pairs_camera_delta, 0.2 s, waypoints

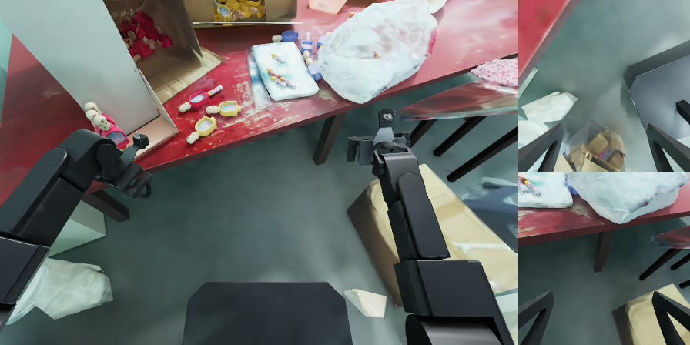R 308 -90 636, 11 -46 88, 99 -6 -16, 99. L -324 39 596, 1 51 86, 91 35 -22, 84. Base. Camera 618, -1 -51 -86

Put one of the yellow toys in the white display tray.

R: position x=+0 y=+0 z=+0 rotation rx=+0.0 ry=+0.0 rz=+0.1 grip=-1 | L: position x=+0 y=+0 z=+0 rotation rx=-0.1 ry=+0.1 rz=+0.0 grip=-1 | base forward=+10 left=+0 turn_left=-0.6
